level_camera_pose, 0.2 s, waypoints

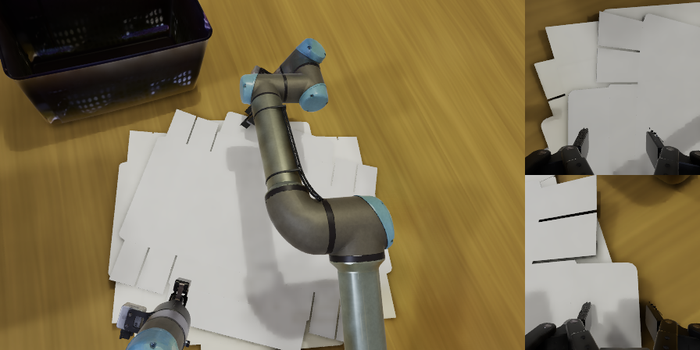R 129 1077 741, -46 88 -15, 20 26 94, 60. L -26 936 152, 9 90 43, 19 -44 88, 62. Camera 1114, 15 88 45, 99 -16 0
R532769435454588485520526594060 L494734288509590543519456588062

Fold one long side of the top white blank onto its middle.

R532770435454588485520527594060
